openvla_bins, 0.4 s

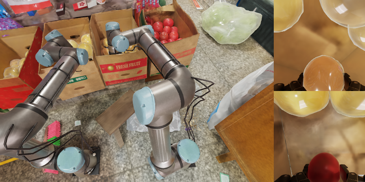R -131 -116 962, 0 73 68, 99 -11 12, 64. L -277 -86 907, 46 62 64, 61 -74 28, 75. Camera 795, -2 -52 -85

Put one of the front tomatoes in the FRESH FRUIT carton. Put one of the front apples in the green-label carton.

128 122 121 128 128 128 188 125 122 122 128 128 128 220
